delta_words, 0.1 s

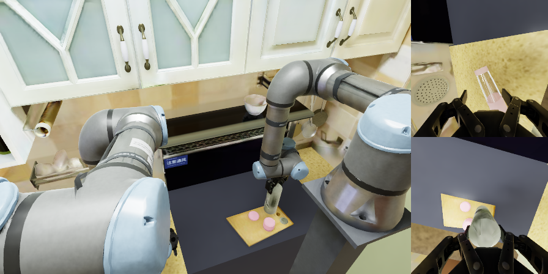R 363 998 857, 0 100 0, 84 0 55, 72. L -261 1052 599, -36 77 54, 24 63 -74, 87. Camera 1203, 0 61 80, 100 0 0

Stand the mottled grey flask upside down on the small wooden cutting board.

R right 1 down 1 near 1 tipaway 0 close 40 L left 72 down 9 near 30 tipnear 8 ccw 21 tipright 14 open 1
